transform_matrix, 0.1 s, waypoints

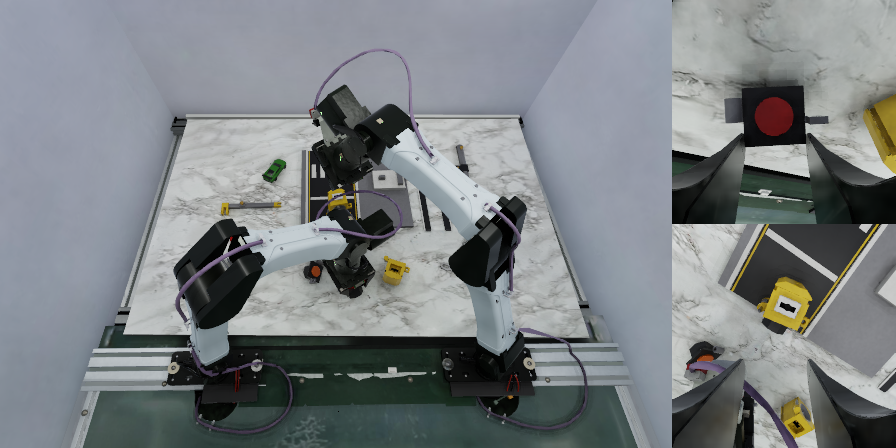R 365 21 202, 41 28 -87, 57 -82 0, 44. L 171 -9 40, 7 -2 -100, 51 -86 6, 43. Camera -108 40 840, 49 -1 -87, -1 -100 0
right matrix: 0.715 0.567 0.410 0.365 0.493 -0.824 0.280 0.021 0.497 0.002 -0.868 0.202; gripper: 0.044
left matrix: 0.857 0.509 0.074 0.171 0.512 -0.859 -0.022 -0.009 0.052 0.057 -0.997 0.040; gripper: 0.043

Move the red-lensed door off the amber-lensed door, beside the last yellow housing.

right matrix: 0.714 0.566 0.412 0.365 0.491 -0.824 0.282 0.021 0.499 0.000 -0.866 0.202; gripper: 0.045
left matrix: 0.855 0.515 0.070 0.171 0.516 -0.856 -0.012 -0.008 0.054 0.046 -0.997 0.035; gripper: 0.000
